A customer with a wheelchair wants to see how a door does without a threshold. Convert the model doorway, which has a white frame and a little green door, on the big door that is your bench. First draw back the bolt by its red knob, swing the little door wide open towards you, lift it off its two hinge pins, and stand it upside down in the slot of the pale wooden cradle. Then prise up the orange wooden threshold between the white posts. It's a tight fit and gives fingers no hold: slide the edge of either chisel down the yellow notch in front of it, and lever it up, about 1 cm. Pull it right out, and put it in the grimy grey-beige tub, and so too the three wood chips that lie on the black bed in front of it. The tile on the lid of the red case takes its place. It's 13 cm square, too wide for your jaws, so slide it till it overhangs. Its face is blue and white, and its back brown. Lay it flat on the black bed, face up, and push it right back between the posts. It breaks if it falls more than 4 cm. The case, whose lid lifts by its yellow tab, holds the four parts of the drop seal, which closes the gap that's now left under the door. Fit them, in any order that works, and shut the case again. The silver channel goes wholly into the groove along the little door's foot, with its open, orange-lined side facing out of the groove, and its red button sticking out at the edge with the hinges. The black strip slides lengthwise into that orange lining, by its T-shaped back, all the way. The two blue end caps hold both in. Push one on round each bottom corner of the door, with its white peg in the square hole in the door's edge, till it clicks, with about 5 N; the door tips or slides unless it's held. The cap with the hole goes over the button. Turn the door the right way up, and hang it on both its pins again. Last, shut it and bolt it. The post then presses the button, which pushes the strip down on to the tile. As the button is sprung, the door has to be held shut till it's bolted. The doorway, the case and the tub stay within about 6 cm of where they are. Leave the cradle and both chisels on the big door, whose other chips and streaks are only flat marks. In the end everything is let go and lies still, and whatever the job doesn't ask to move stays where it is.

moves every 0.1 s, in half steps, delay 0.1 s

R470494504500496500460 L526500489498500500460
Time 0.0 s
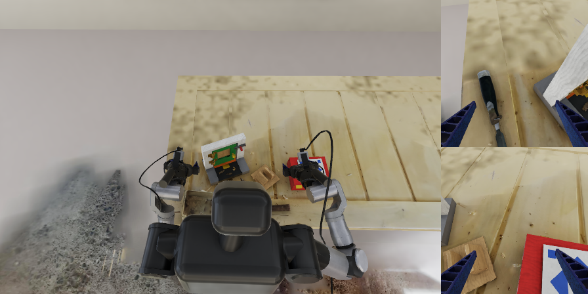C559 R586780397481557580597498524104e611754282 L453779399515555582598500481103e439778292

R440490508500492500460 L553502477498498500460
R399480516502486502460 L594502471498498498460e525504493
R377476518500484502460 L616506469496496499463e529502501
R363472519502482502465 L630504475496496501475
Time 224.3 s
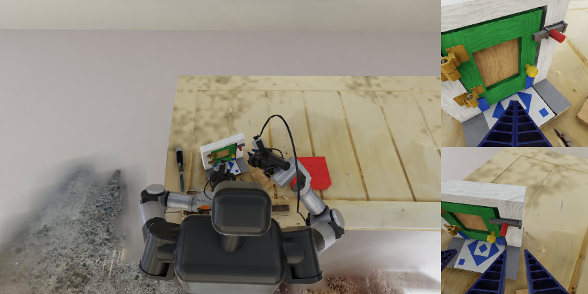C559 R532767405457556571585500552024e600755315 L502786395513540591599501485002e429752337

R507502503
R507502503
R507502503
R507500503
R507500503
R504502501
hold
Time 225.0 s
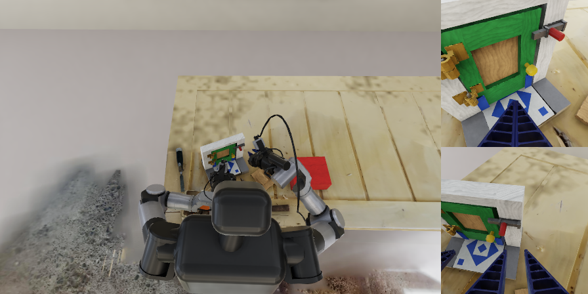C559 R533767406457556571586499552024e600755315 L502786395514540590599501485002e429752337

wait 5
L500500500500500500527
L500500500500500500527
L500500500500500500516
hold
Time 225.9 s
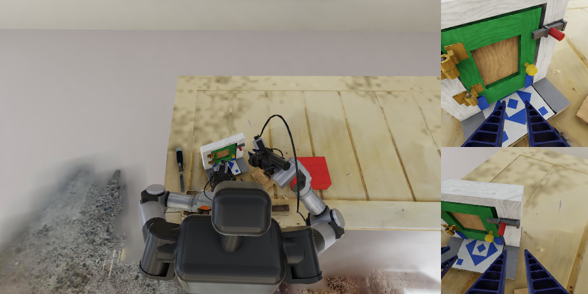C559 R533767406457556571586499552024e600755315 L502786395514540590599501485028e429752337

hold
hold
hold
hold
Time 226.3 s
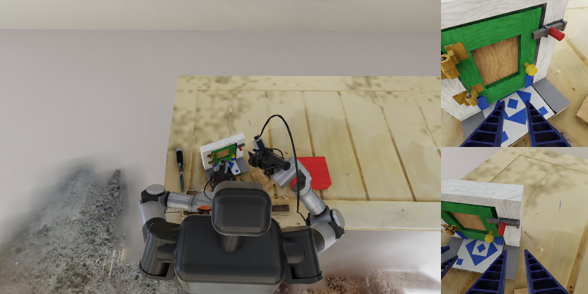C559 R533767406458556571586499552024e600755315 L502786395514540590599501485028e429752337

hold
hold
hold
hold
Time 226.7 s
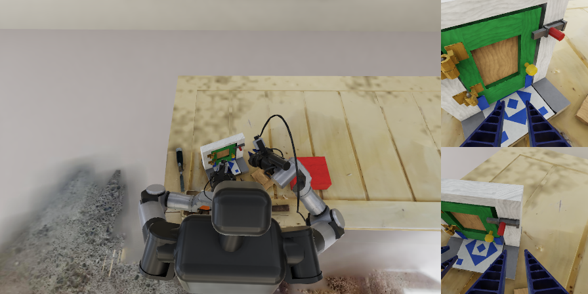C559 R533767406458556571586499552024e600755315 L502786395514540590599501485028e429752337

hold
hold
hold
hold
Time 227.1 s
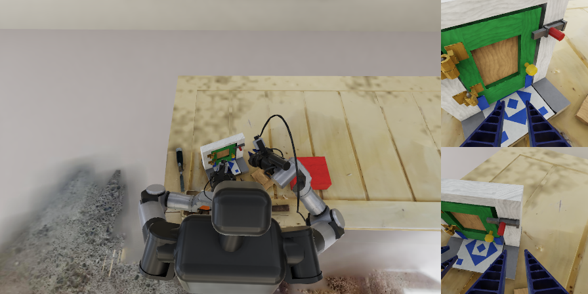C559 R533767406458556571586499552024e600755315 L502786395514540590599501485028e429752337

done
